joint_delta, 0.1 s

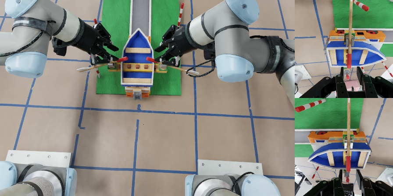R joints 93 -101 118 -117 -55 -269, 419 -69 276, 11 58 -81, -99 -2 -15, 33. L joints -92 -76 -120 -61 56 263, 412 78 278, 15 -55 -82, 99 5 15, 34. Camera -4 -44 900, 39 1 -92, 5 -100 1

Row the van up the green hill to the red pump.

R500500500500500500501 L505494505486489530501
